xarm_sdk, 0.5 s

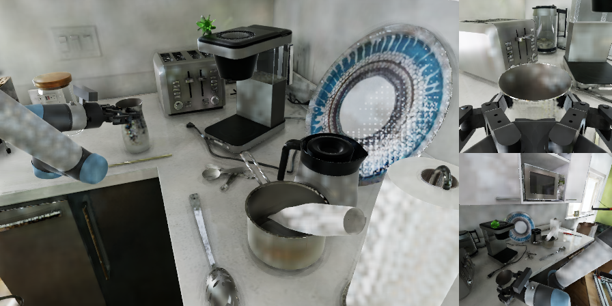R 423 554 129, 83 48 -27, 50 -87 0, 71. Camera 459 -420 534, 24 82 -52, 95 -30 -3
arm.set_servo_cartesian([422.8, 554.1, 128.7, -179.5, -74.6, 29.6])
arm.set_gripper_position(710)

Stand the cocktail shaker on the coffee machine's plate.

arm.set_servo_cartesian([473.1, 521.0, 174.5, -179.2, -74.6, 28.8])
arm.set_gripper_position(308)
